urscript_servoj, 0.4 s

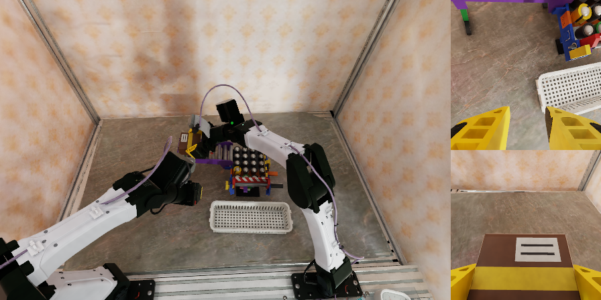R joints 31 128 107 -17 -47 -34, 432 103 190, 8 90 -42, 100 -5 6, 72. L joints -39 72 58 -43 -4 -29, 243 95 180, 46 -32 -83, -27 -94 21, 32. Camera -119 16 833, 62 -4 -78, -5 -100 2
servoj([0.5452, 2.2390, 1.8740, -0.2983, -0.8146, -0.5909]) # right
rq_move(58) # right
servoj([-0.6879, 1.2537, 1.0149, -0.7507, -0.0718, -0.5103]) # left
rq_move(167) # left

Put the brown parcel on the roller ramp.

servoj([0.5444, 2.2393, 1.8556, -0.2795, -0.8101, -0.5950]) # right
rq_move(170) # right
rq_move(168) # left
